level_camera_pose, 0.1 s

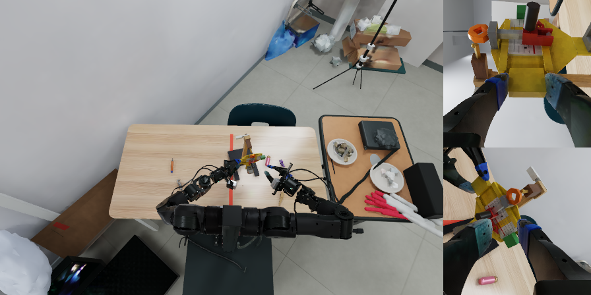R 202 1021 416, -72 18 67, 39 -70 60, 24. L 83 1095 480, 84 5 54, -1 100 -8, 34. Camera 1328, 0 89 46, 100 0 0
R551755354428518567539430560024 L521774370584505554499600492034

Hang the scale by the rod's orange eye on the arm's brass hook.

R551755354428518568539430560024 L521773371584504554499600493000
